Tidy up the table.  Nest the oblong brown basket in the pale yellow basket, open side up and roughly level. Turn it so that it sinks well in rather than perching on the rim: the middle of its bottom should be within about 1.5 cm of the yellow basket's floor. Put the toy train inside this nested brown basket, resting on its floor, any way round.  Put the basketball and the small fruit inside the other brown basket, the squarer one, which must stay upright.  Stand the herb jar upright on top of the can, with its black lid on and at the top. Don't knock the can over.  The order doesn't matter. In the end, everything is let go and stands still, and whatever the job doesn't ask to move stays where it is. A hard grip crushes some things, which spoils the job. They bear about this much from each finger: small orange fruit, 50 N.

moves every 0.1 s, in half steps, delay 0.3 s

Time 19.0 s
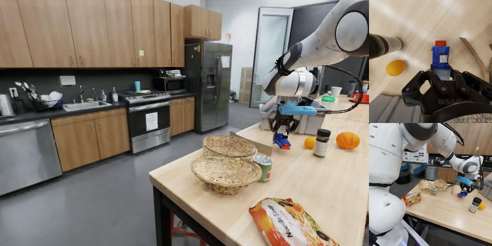C518 R619584453499600500400499506049e604476341

R353438442498434497490
R356452443498432497490
R357460445498432497490
R359470448497432495490
R359476453499432494490
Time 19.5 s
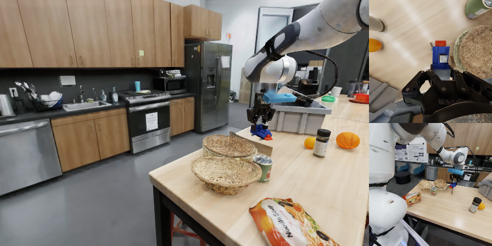C518 R587572447498600501406498467049e602471332

R366492458499434494490
R374508463499436494490
R406534475500450491490
R431556488500460491490
R464564502502474492490
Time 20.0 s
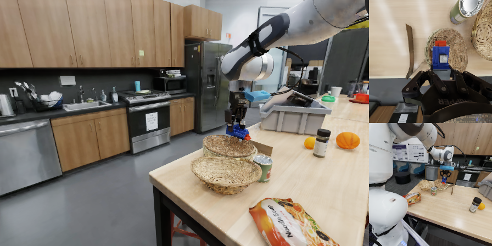C518 R556569438496600500428497431049e598470329

R484562512502484492490
R496548514503490494490
R502536512503494496490
R501522511503496496490
R502514508
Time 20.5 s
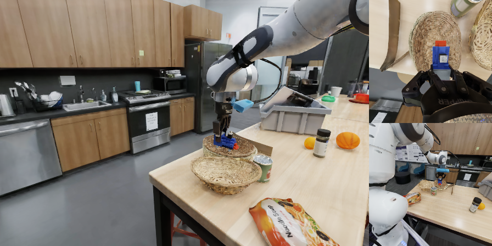C518 R543580434499600498443498418049e592474331

R501504506
R501500506
R501496506
R503496505
R503496505
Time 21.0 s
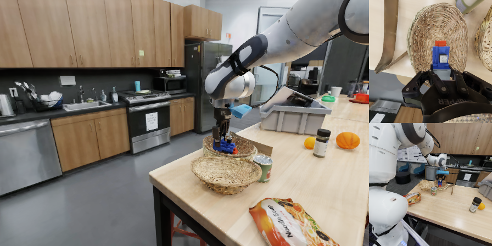C518 R543585434500600498444499417049e590476333

R503496505
R503496505
R503496505
R503496505
R503496505
R502496503
R502496503
R504496503
R504496503
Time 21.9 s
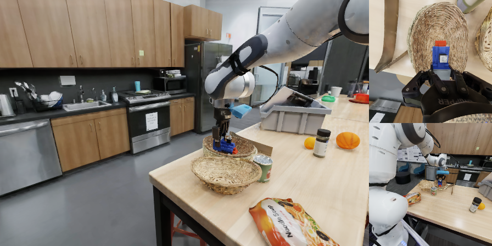C518 R543585435500600499445499416049e590476333

R504496503
R504496503
R504496503
R504498503
R504498503
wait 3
R502504499
R502510499
R502510499500500500520
R502510499500500500520
R500508500500500500520
R500508500500500500513
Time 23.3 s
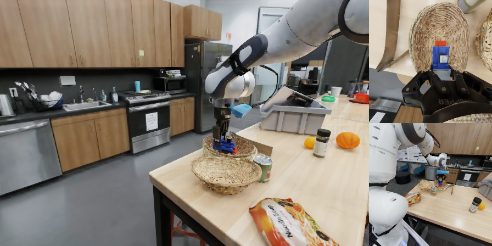C518 R543584435500600499445500416049e590476333

R500508500
R500508500
R500508500
R500508500
R500506500
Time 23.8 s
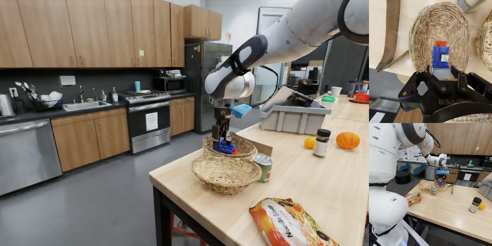C518 R544585435500600499445500416069e590476333

hold
hold
hold
R501480497
R501464497
R513424495
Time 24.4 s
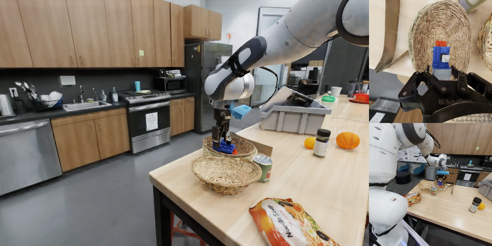C518 R544586435501600499445500416069e590476333

R527390492
R561370482497498499500
R591366474497496499500
R628384467496494500520
R656408459496492500520
R675434453496492500518
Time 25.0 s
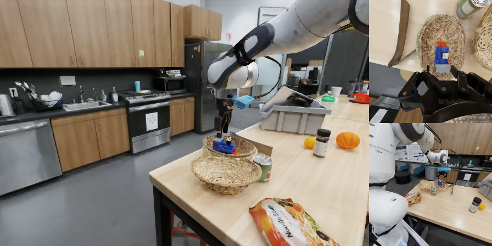C518 R547573437500600501446501416069e594473330

R679452448496492500509
R678464449494492501500
R675468453494490501500
R673472461497490502500
R672474468497490502500
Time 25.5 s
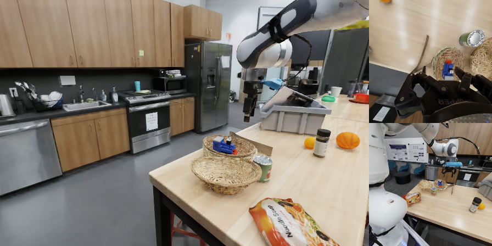C518 R577557436501600501449502414088e608465322

R671476473497490502500
R668476482497490502500
R666478490497490502500
R665480497497490502500
R662480508497490502500
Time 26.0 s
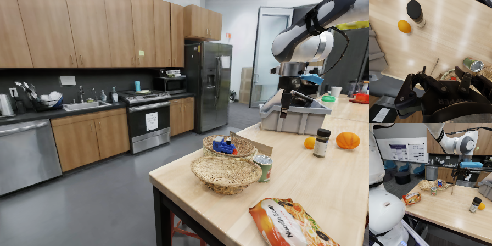C518 R613553435501600501454501411088e618461316

R660478520497490502500
R659484535497490502500
R658488545495490503500
R658494554494490501500
R659498563494492501500
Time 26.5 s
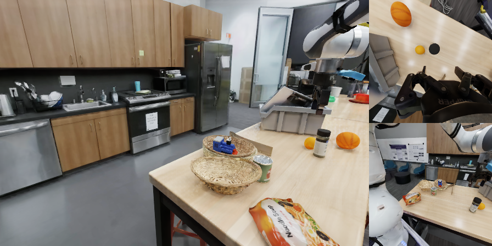C518 R647550435501600502459502409088e623462318

R658510570494492501500
R657522572494490501500
R647548571495490503500
R636568571495490503500
R601594562497492502500
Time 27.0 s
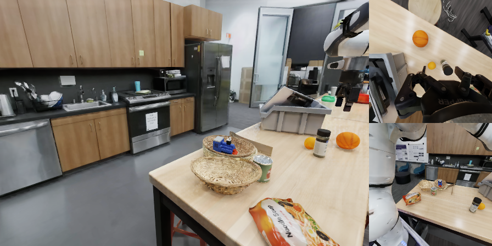C518 R680549442501600501464502407088e626470334

R574610555497494502500
R538602543497496504500
R519586538
R503558530
R498538524505498504500
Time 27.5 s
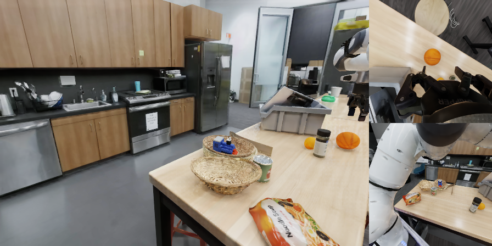C518 R704564450502600498468499405088e635485351

R493514520505500504500
R494502517505500504500
R493496516506500506500
R493494516506500506500
R493496513506500506500
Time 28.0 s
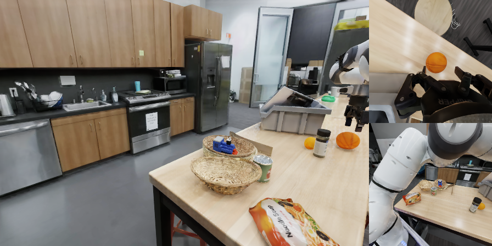C518 R706576452503600497469498405088e638491356

R493496513505500504500
R492496514505500504500
R491498512505500504500
R491498512505500504500
R491498512503502505500
R490498510503502505500
R490498510503502505500
R490498510503502505500
R490498510503502505500
R490498510503502505500
R491496509503502505500
R495496507
R497498504
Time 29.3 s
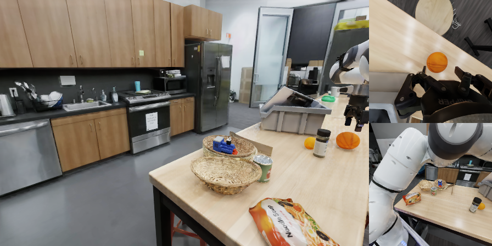C518 R706576453502600498469499405088e638491356

hold
hold
hold
hold
hold
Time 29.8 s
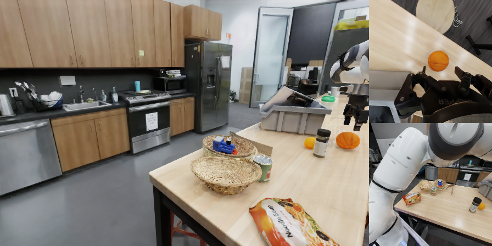C518 R706575454501600500469500405088e638492356

hold
hold
hold
R499518498
R499536498
R501562497
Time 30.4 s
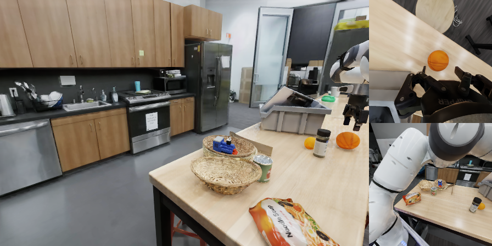C518 R705575454500600499469499405088e639492356

R502584499
R504584500
R503578498
R502558499
R502542499
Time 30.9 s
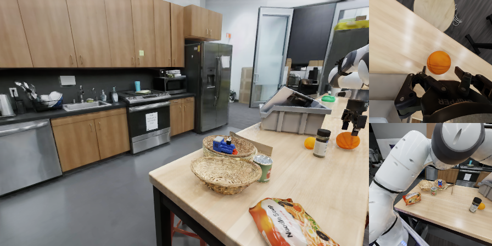C518 R705583454499600498469498405088e639494358

R501526497
R501520497
R501512497505498497460
R501508497505498497460
R501504497503498498460
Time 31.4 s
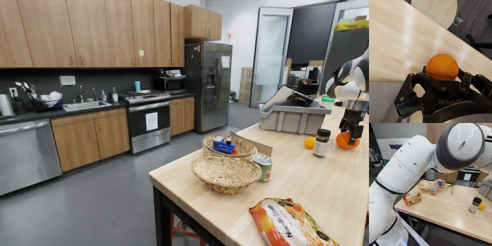C518 R705594454499600497468497405088e640498360

R500504496503498498460
R500504496503498498460
R500504496503498498460
R500504496
R500504496
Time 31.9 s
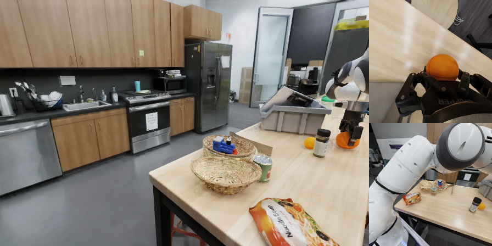C518 R705594455499600498468498405083e640498360

R499504494
R496504493
R496488493
R495470491
R487434484
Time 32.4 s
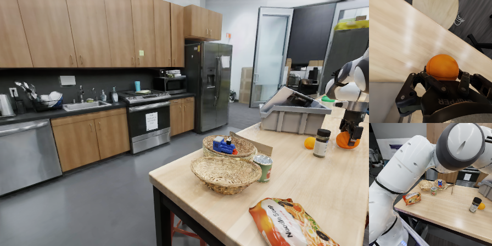C518 R706594455500600499468499405083e640498360

R479398475
R457372444500494500490
R435360413497494499490
R406374381496494500490
R384392358494494501490
R368416342495494503490
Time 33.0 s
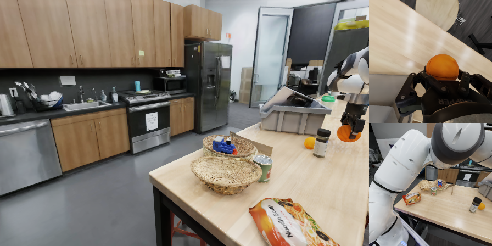C518 R704583455501600501469502405083e638491355

R360436335497494502490
R356450337499494503490
R353460339501492502490
R348466347503492501490
R346470355504492500490
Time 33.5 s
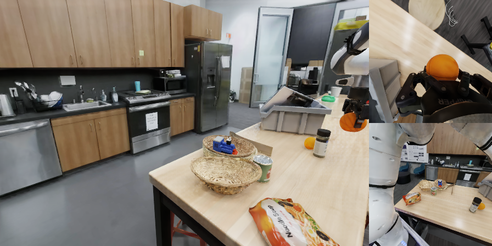C518 R686564435501600498473499404083e629470334

R343474366505492502490
R342478373505492502490
R342482382506494499490
R344486388506494499490
R341490396505494497490
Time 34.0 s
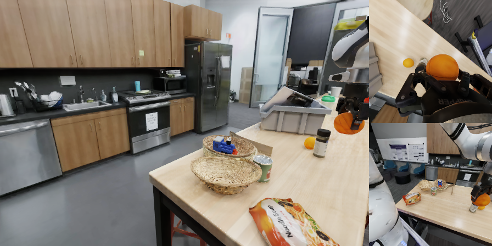C518 R659558413500600497478497402083e628459304

R342494402503494498490
R344498413503494496490
R345502419503494496490
R344506429502494499490
R339508437501494502490
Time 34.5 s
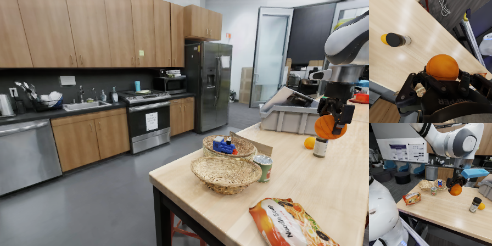C518 R627556396499600499483498401083e630459281

R337512449501496502490
R334516462501496502490
R334526474503496501490
R333534484501496502490
R334550494500496500490
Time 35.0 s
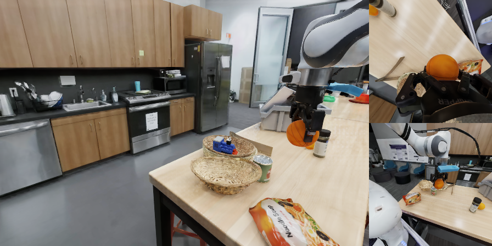C518 R595558385501600499489499401083e630460275

R335560503
R347578510497498499490
R359594515
R392602517496498500490
R420602517
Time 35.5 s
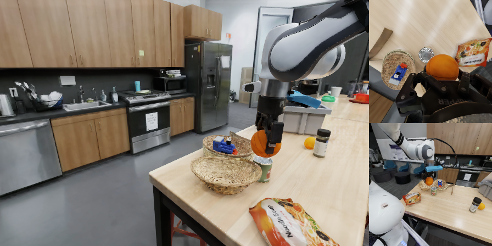C518 R564565380500600501493501400083e624458284

R450586517
R467570514
R479550512
R484536509
R488524507
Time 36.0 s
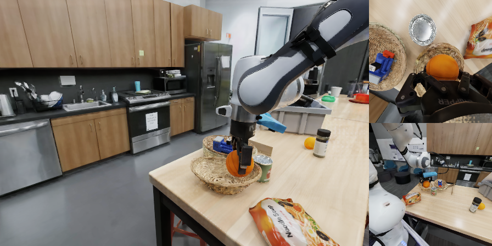C518 R547583381500600500496500400083e613458300

R490516506
R491508505
R491504505
R493500504
R493500504
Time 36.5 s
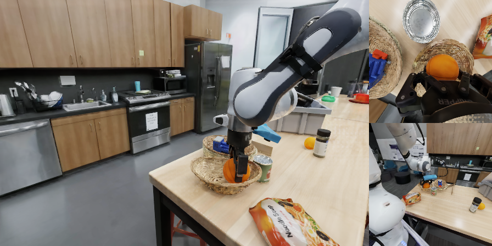C518 R546590382500600499495499400083e610459305

R493500504
R493500504
R493500504
R493500504
R493500504
R498500505
R501500506
R504500507
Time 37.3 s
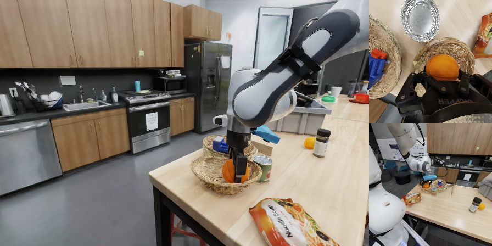C518 R545590381500600499495499400083e609460306

R506500506
R506500506
R505500504
R505500504
R505500504
R505500504
R505500504
R505500504
R504500503
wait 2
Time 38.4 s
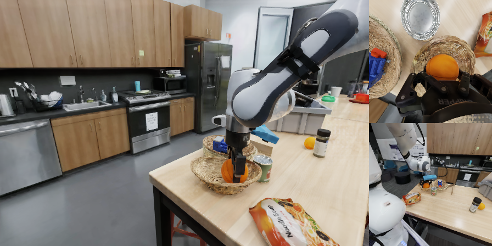C518 R545590382500600499495499400083e609460306

hold
R500504500
R500510500
R501512502
R501514502
R500510500500500500514
R500506500500500500506
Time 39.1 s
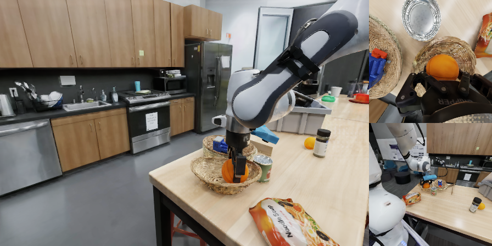C518 R545591382500600500495500400083e609460306

R500502500500500500506
hold
hold
hold
hold
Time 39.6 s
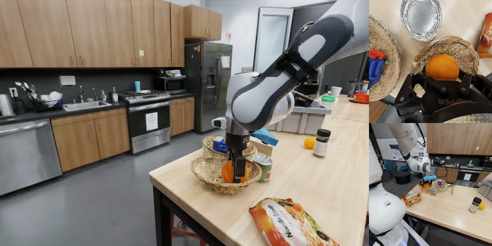C518 R545592382501600499495499400089e608460307

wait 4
R502482499
R503466501
R514432504
R528400505
R561386514
R587384525
R624402538
R650422547
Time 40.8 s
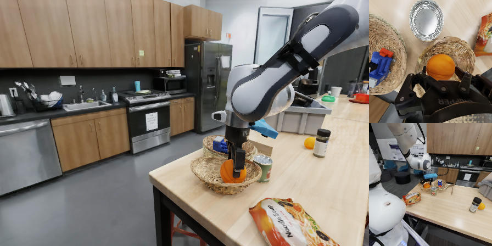C518 R545585385500600500493500400089e611459305

R663442553497494499500
R668456555497494499500
R665464554497494499500
R661468554496494500500
R659470555496492500500
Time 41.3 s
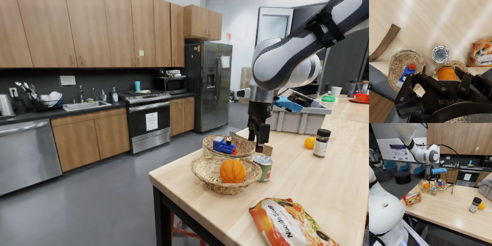C518 R568570396500600501492501400089e619458297

R656472557496492500500
R655476560496492500500
R655482564496492500500
R654488567496492500500
R655492572494492501500
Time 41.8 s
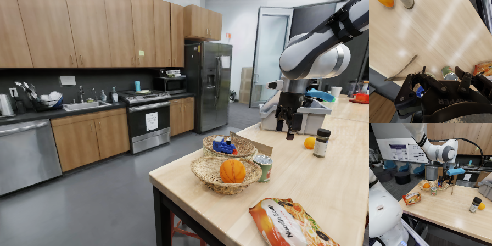C518 R600564408501600502491502400089e623458297

R655494572494492501500
R652498575494494501500
R636502571493494504500
R620506568494494506500
R591510557494494506500
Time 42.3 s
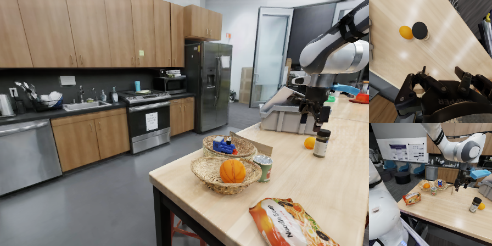C518 R632562421502600502492502400089e625459305

R569512546494494506500
R541514532495492507500
R522514522495492507500
R507510512498494508500
R498504505498494508500
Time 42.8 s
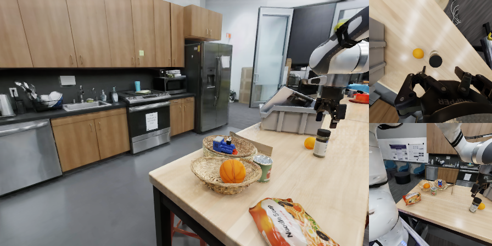C518 R654563431504600501492501400089e624462318

R494500501498494508500
R494496501499496510500
R493496499499496510500
R493498499499496510500
R492498498498496508500
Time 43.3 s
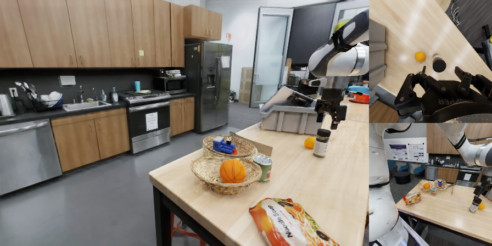C518 R657565434505600500493500400089e624464323

R492498498498494508500
R492498498498494508500
R492500498498494508500
R492500498498496508500
R492500498498496508500
R492498498498496508500
R492498498498496508500
R492498498498496508500
R492498498498496508500
R492498498498496508500
R495498498498496508500
R497500499498496505500
hold
R496502500
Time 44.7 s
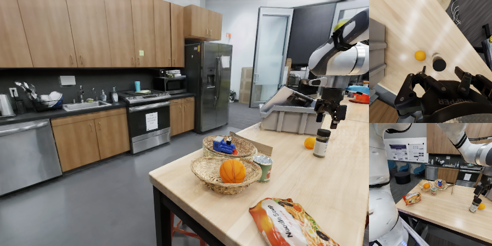C518 R656565434503600500493500400089e624464323

R496502500
R496500500
hold
hold
hold
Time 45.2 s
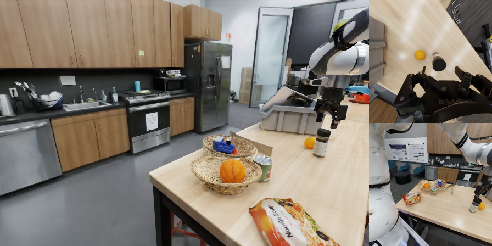C518 R656565434501600499495499400089e624464324

R497522499
R497542499
R499562498
R500574500
R500568500
R500558500
R500540500
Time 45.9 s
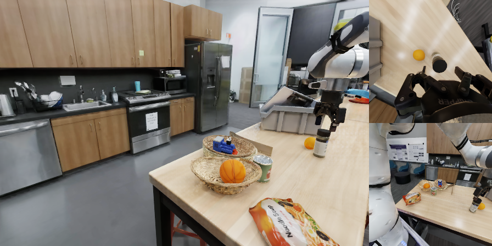C518 R656569434500600498495498400089e624465326

R500528500
R499516498507500501460
R499510498507500501460
R500506496506500499460
R498504497504500500460
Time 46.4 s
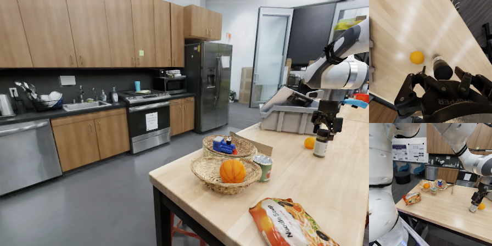C518 R656578434500600497495497400088e623467330

R498504497504500500460
R498504497504500500460
R498504497504500500460
R498504497504500500460
R498504497504500500460
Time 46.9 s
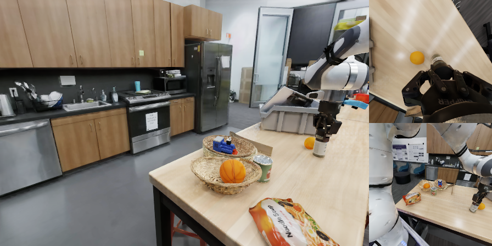C518 R656579434500600497495497400048e623467330

R498504497
R497504495
R498504492
R498504492
R496488493
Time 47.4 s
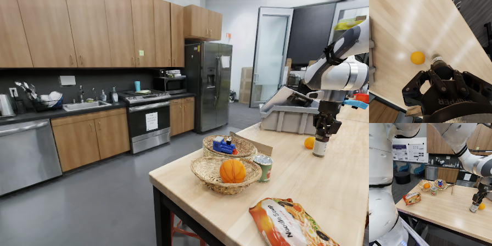C518 R656579434500600498495498400048e623467330

R496470493
R478448485
R459424475
R421410453
R391406432
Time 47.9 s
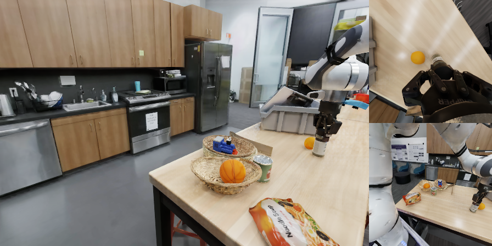C518 R656578434500600500495500400048e623466328

R365412415
R352420404
R351428398497504495490
R356434397497504495490
R358442398497506495490
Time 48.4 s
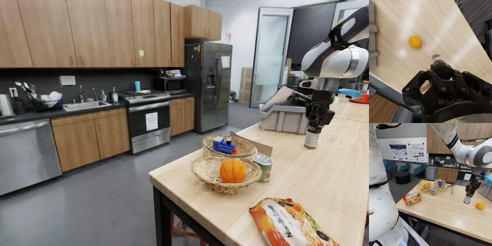C518 R639566429499600501497501400048e623461316

R362446401499506494490
R365450401499506494490
R366454403499506494490
R367460405499506494490
R367464409499506494490
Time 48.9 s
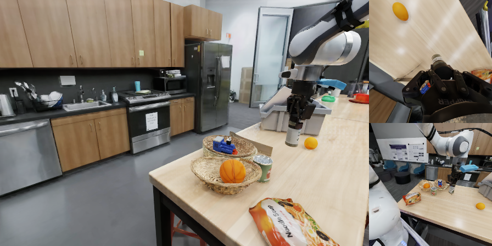C518 R608556413498600500497500400048e623458298

R382480419500506496490
R396494430498508497490
R432514448496508497490
R458530466497508499490
R481532483500508500490
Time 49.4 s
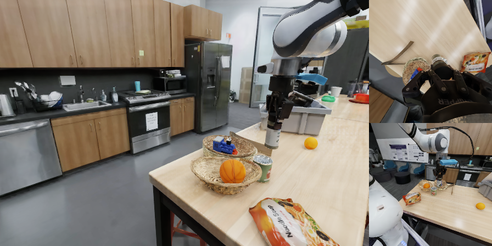C518 R580551398500600501498501400048e624458288

R493530495500508500490
R495516498500508500490
R494504501500506500490
R493498504500506500490
R491494505500506500490
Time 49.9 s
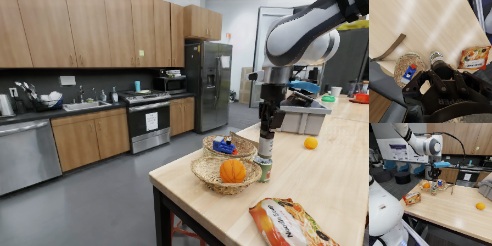C518 R573557392501600500497500400048e623458287

R493494504500506500490
R493494504500506500490
R493494504500506500490
R493494504500506500490
R493494504500506500490
R493494504
R496494505
R498494505
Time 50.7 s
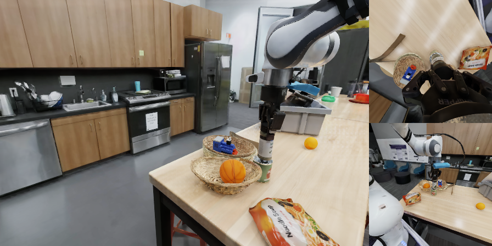C518 R573558392501600500496500400048e623458287

R501496506
R501498506
R502500503
hold
hold
